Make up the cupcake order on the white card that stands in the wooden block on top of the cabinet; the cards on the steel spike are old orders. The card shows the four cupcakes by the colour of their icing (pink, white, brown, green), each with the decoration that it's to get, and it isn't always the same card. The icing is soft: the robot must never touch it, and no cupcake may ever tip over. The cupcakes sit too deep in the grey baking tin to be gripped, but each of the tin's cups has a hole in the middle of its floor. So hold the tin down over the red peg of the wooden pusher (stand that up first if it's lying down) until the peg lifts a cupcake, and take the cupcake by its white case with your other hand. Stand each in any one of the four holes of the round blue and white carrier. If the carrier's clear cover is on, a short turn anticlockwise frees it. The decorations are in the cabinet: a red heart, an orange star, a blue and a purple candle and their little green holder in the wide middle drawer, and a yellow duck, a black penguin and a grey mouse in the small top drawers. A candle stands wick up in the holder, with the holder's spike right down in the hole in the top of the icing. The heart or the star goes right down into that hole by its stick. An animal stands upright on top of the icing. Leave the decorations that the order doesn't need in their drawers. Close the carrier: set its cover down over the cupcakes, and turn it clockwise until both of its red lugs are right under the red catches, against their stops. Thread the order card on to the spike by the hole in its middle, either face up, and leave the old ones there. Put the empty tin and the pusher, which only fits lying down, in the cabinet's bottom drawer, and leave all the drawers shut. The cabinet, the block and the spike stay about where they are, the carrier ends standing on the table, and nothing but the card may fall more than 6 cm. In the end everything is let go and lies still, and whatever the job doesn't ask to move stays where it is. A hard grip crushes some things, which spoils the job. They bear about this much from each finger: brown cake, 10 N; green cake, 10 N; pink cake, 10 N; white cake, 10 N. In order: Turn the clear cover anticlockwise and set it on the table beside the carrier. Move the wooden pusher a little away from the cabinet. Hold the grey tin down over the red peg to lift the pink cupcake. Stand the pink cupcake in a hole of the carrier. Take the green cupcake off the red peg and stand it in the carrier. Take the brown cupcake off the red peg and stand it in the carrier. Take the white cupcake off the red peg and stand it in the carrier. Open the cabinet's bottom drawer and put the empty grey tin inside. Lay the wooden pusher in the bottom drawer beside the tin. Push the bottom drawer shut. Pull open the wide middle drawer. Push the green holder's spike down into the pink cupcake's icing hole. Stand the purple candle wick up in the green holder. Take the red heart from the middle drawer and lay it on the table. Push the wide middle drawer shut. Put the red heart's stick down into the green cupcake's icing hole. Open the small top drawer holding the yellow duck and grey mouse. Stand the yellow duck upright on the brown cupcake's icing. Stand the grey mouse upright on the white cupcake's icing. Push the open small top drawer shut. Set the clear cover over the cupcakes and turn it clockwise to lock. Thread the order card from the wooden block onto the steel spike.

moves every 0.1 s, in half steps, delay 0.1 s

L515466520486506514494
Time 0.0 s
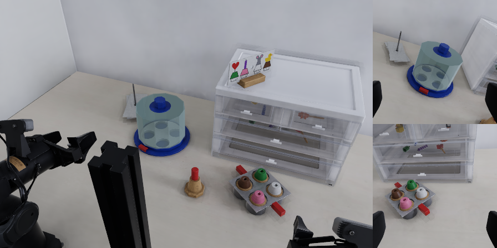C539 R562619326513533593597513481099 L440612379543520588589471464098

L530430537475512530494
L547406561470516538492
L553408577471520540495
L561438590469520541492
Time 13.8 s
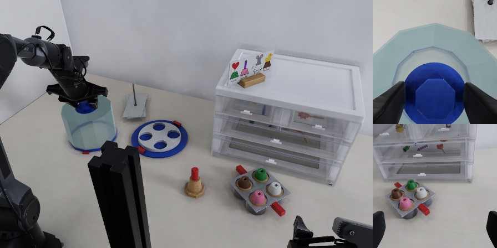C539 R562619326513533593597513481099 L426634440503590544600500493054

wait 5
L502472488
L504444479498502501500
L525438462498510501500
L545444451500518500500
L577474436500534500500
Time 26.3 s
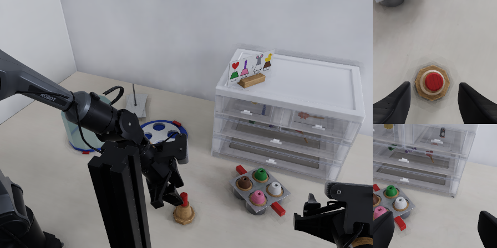C539 R568614337521537591598490482082 L497644364550587500499500400044

R499504498 L503498503
R499504498 L503498503
R499504498 L503498503
L503498501
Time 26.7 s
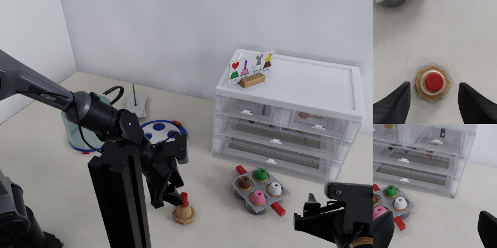C539 R568614337521537591598489482082 L497644364550587500499500400044

hold
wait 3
R516510560486488477490 L491476499
R518510566486482477490 L491476499
R532508619481468460495 L480460499
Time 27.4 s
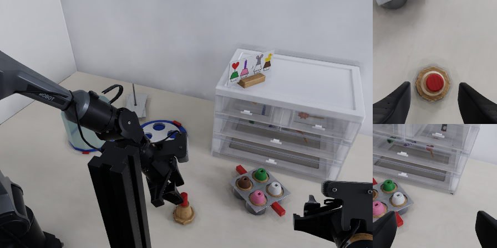C539 R569617340521541589597483485075 L497642364551586500499501400044

R510532619481454475490 L485472500
R485564612477444490490 L489482500
R453592575475442512485 L496494500
R443608550471444525490
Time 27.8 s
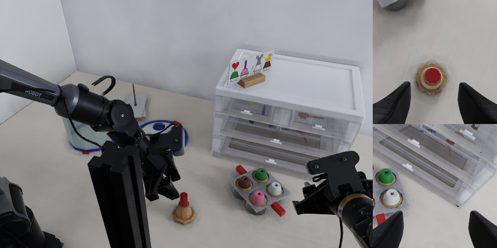C539 R571626358505553585594470514061 L495638364550586499498500400044

R441602524472450533488
R440594507474454537492
R452568498480466530493
R465546495486476523500
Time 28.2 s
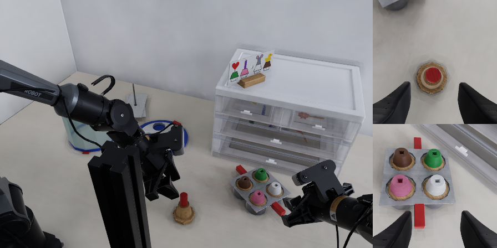C539 R561644361472564571589491544046 L495638364550586499498500400044

R482520499493490514500
R495504504499498507500
R502498506
R503496507
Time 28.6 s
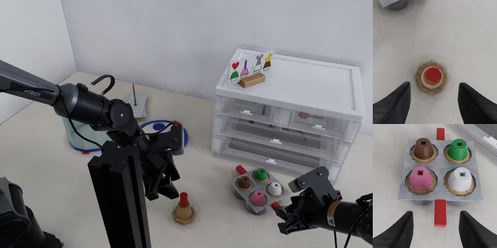C539 R557648360461565565586499551044 L495638364550586499498500400044

R505496507
R505496507
R503496507
R502498504
hold
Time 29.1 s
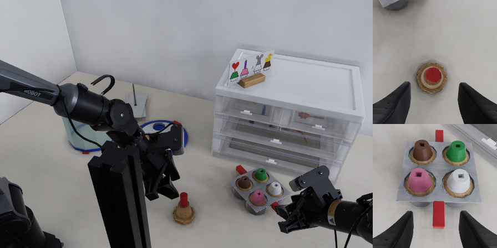C539 R557648361461565566586499551044 L495638364550586499498500400044

hold
hold
hold
R499518507500500500495
R496532510500500500495
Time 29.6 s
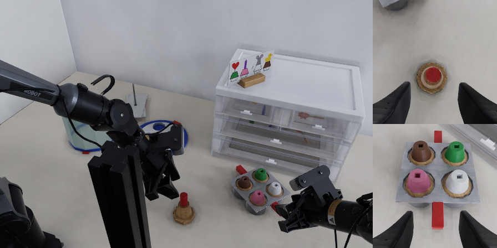C539 R558648361462565566586500550043 L495638364550586499498500400044

R495534513
R493528514501500497495
R493524514503498497495
R494520511
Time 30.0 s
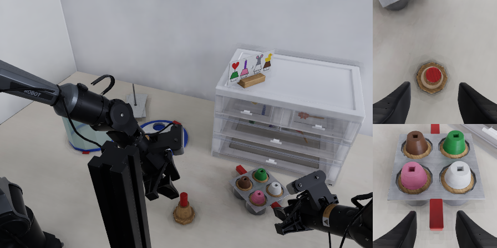C539 R557654362462565566587502549036 L495638364550586499498500400044

R493518509
R493516509
R493514509502498499500
R495514509
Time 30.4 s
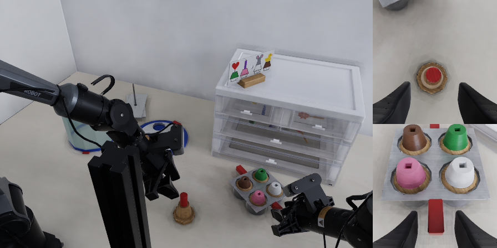C539 R557657364463565566588501548035 L495638364550586499498500400044

R494512507
R493506505
R494502502
R494500502
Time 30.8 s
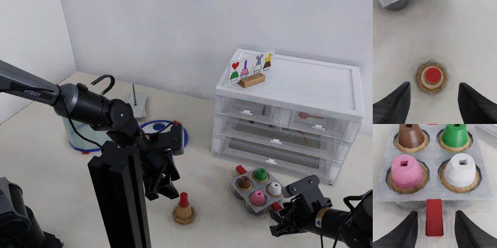C539 R557659365463565566588502548035 L495638364550586499498500400044

R494498500
R496498500
R496498500
hold
hold
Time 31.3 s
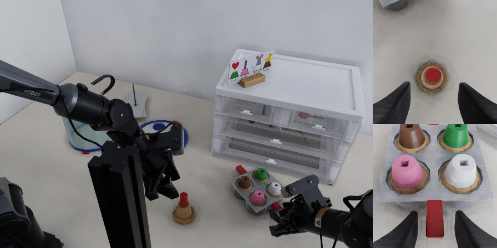C539 R556659365463565566588501548035 L495638364550586499498500400044

hold
R498498501502500499466
R500498500502500499466
R500500500500500500481
